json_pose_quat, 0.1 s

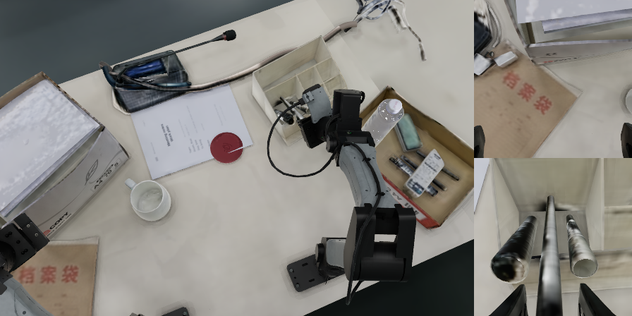R 343 -312 109, 63 9 -77, 14 -99 0, 38. L 242 365 307, 41 13 -90, 33 -94 1, 94. Camera 8 9 1082, 30 -11 -95, -36 -93 0
{"right": {"position": [0.343, -0.312, 0.109], "rotation": [0.023, -0.938, -0.068, -0.340], "gripper": 0.038}, "left": {"position": [0.242, 0.365, 0.307], "rotation": [0.033, -0.962, -0.165, -0.217], "gripper": 0.094}}

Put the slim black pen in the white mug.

{"right": {"position": [0.335, -0.312, 0.096], "rotation": [0.027, -0.945, -0.063, -0.320], "gripper": 0.030}, "left": {"rotation": [0.034, -0.962, -0.165, -0.216], "gripper": 0.096}}
